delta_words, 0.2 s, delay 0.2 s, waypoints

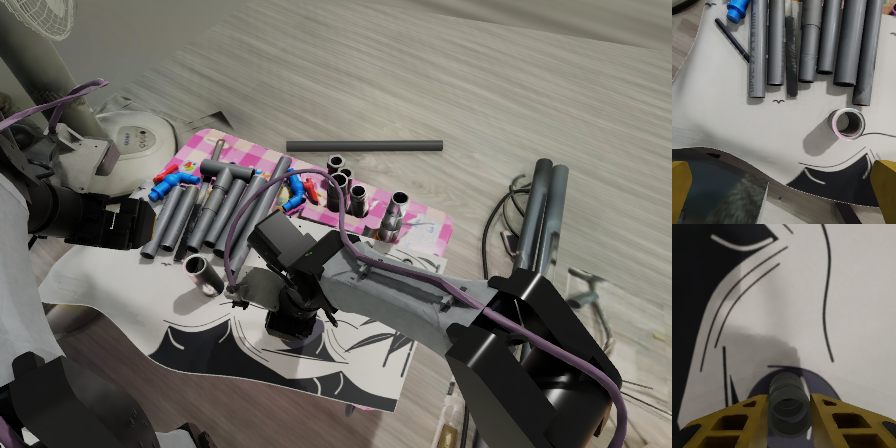R -84 654 260, -34 94 8, 21 -1 98, 21. L -309 477 326, 5 89 46, 99 1 -14, 94. Camera 701, 0 83 56, 100 0 0

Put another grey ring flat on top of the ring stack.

R down 6 tipnear 1 tipright 1 close 11 L right 0
